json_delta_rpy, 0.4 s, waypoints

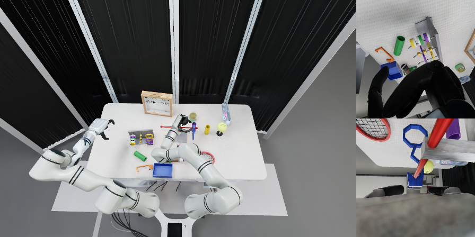R 476 -93 226, 8 -79 -61, 99 10 0, 41, tips -18 93 115, -33 127 135, -29 87 77, -41 86 60, -60 81 54. L 408 396 250, 8 -51 -86, 96 -21 21, 89, tips 23 74 131, 42 150 141, 36 84 80, 49 85 63, 64 81 53. Camera -173 -37 1255, 56 2 -83, 3 -100 -1

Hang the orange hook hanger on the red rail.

{"right": {"position": {"x": -7.9, "y": -0.9, "z": 15.3}, "rotation": {"roll": 8.2, "pitch": 0.9, "yaw": -0.2}, "grip": 0.46, "thumb": {"thumb_x": 0.2, "thumb_y": 0.4, "thumb_z": -0.5}, "index": {"index_x": 0.0, "index_y": -0.8, "index_z": -0.1}}, "left": {"position": {"x": -24.2, "y": -22.6, "z": -37.8}, "rotation": {"roll": -0.7, "pitch": 0.2, "yaw": 0.5}, "grip": 0.80, "thumb": {"thumb_x": -0.4, "thumb_y": 2.2, "thumb_z": -1.2}, "index": {"index_x": 0.3, "index_y": -2.9, "index_z": 0.3}}}
